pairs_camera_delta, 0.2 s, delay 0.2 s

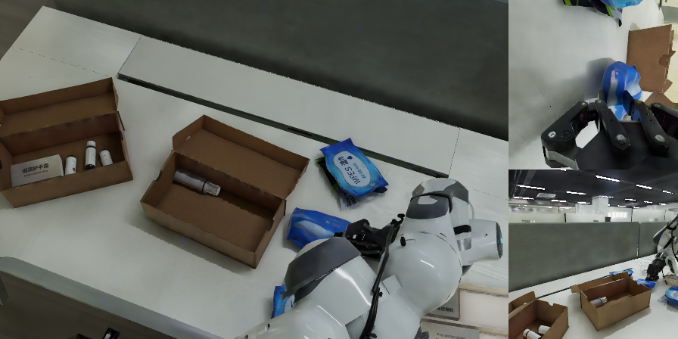R 201 165 1311, -78 9 62, -52 -64 -57, 28. Camera 1253, 0 -50 -86

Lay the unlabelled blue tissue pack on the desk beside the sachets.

position x=+1 y=+0 z=-3 rotation rx=+0.1 ry=+0.1 rz=-0.1 grip=-28
